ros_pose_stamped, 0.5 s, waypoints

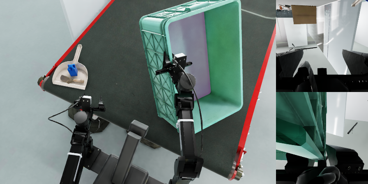R 431 23 526, 65 73 23, -76 64 12, 19. L 233 330 229, 95 32 -3, -32 95 -1, 84. Camera -254 -177 1329, 48 23 -85, 45 -89 0
right_pose: {position: {x: 0.4312, y: 0.0225, z: 0.5255}, orientation: {x: -0.219, y: 0.579, z: 0.365, w: 0.696}}
right_gripper: {position: 0.0191}
left_pose: {position: {x: 0.2325, y: 0.3298, z: 0.2294}, orientation: {x: -0.118, y: 0.707, z: 0.108, w: 0.689}}
left_gripper: {position: 0.0840}

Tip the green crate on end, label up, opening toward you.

right_pose: {position: {x: 0.4596, y: 0.0139, z: 0.5383}, orientation: {x: -0.061, y: 0.542, z: 0.220, w: 0.808}}
right_gripper: {position: 0.0000}
left_pose: {position: {x: 0.2328, y: 0.3296, z: 0.2295}, orientation: {x: -0.120, y: 0.707, z: 0.109, w: 0.689}}
left_gripper: {position: 0.0850}
